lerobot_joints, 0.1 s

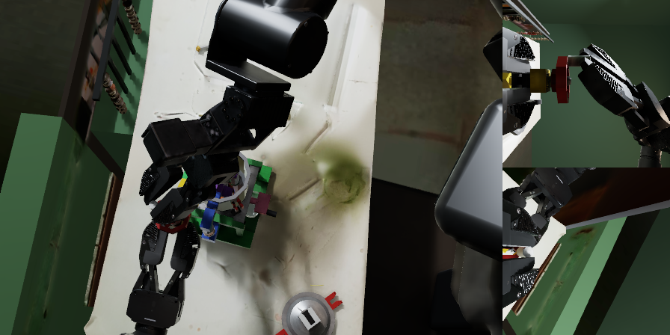R joints 60 -146 -67 -114 -129 22 -33, 492 57 322, 52 48 -70, 68 -73 0, 13. L joints 126 135 93 -69 79 -38 -65, 468 66 242, 5 -99 15, -100 -5 -1, 17. Camera 304 198 1105, 8 -29 -96, -97 -26 0
{"right_j1.pos": 59.9, "right_j2.pos": -146.4, "right_j3.pos": -67.2, "right_j4.pos": -114.0, "right_j5.pos": -128.9, "right_j6.pos": 22.4, "right_j7.pos": -32.6, "right_grip.pos": 16, "left_j1.pos": 125.7, "left_j2.pos": 134.8, "left_j3.pos": 93.1, "left_j4.pos": -69.0, "left_j5.pos": 79.3, "left_j6.pos": -38.1, "left_j7.pos": -64.5, "left_grip.pos": 20}

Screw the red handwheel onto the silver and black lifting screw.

{"right_j1.pos": 59.4, "right_j2.pos": -143.6, "right_j3.pos": -66.7, "right_j4.pos": -116.5, "right_j5.pos": -128.2, "right_j6.pos": 22.8, "right_j7.pos": -32.5, "right_grip.pos": 14, "left_j1.pos": 125.7, "left_j2.pos": 134.8, "left_j3.pos": 93.1, "left_j4.pos": -69.0, "left_j5.pos": 79.3, "left_j6.pos": -38.1, "left_j7.pos": -64.5, "left_grip.pos": 3}
